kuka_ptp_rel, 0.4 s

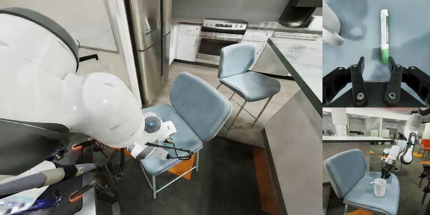R joints -30 58 17 -120 -41 188 -22, 556 14 54, 25 26 -93, 65 -76 -4, 50. Camera 391 -325 726, 30 63 -71, 90 -44 -1

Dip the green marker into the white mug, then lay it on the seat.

PTP_REL {A1 1.33, A2 -0.66, A3 -1.14, A4 -0.80, A5 0.65, A6 0.46, A7 0.70}
GRIP(49.2)
